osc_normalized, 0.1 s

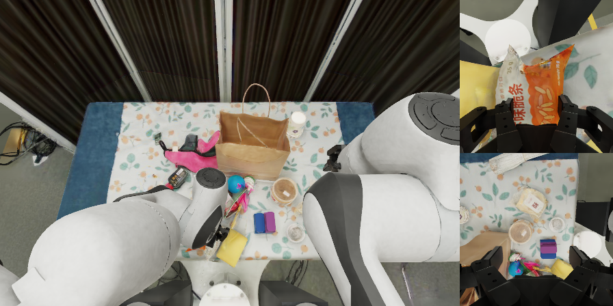R 337 -253 329, 3 -2 -100, -100 0 -3, 85. L 260 52 22, -32 12 -94, 34 94 0, 50. Camera 200 -37 872, 38 1 -92, 0 -100 -2

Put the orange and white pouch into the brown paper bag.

[0.000, 0.000, 0.000, 0.000, 0.000, 0.000, -1.00, 0.000, 0.000, 0.000, 0.000, 0.000, 0.000, -0.18]
